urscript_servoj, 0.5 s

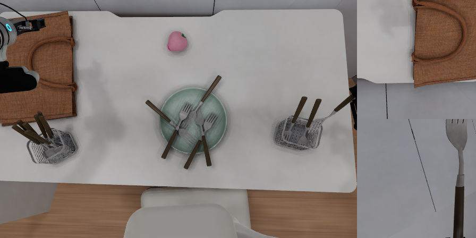R joints -10 43 -158 -104 -123 76 13, 303 -309 378, 89 45 6, -45 86 25, 13. L joints -60 -40 148 91 -71 -52 125, 506 389 303, 58 20 -79, -11 98 17, 61. Camera 158 -9 889, 18 6 -98, -1 -100 -6
servoj([-0.1697, 0.7427, -2.7514, -1.8195, -2.1397, 1.3252, 0.2351]) # right
rq_move(202) # right
servoj([-1.0519, -0.7057, 2.5907, 1.5819, -1.2452, -0.9143, 2.1901]) # left
rq_move(6) # left

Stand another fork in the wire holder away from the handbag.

servoj([-0.1570, 0.9848, -2.7441, -1.4994, -2.2623, 1.3547, 0.2957]) # right
rq_move(214) # right
rq_move(0) # left
